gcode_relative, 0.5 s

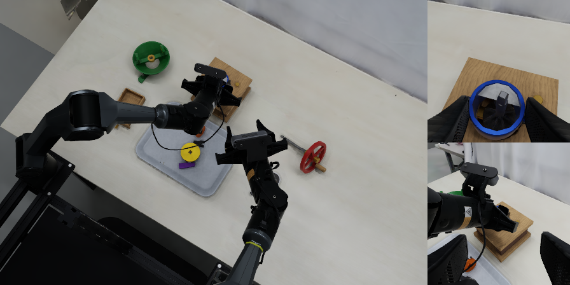R 322 -133 264, 64 65 -41, 71 -70 0, 65. L 451 21 120, 75 18 -63, 22 -97 -1, 51. Camera -31 -272 1307, 26 17 -95, 54 -84 0

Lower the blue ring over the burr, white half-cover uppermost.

T1 G91 G1 X0.0 Y0.0 Z0.0 A0.0 B0.0 C0.0 S65.3
T2 G91 G1 X0.7 Y0.0 Z-4.1 A0.0 B0.8 C-0.5 S40.5
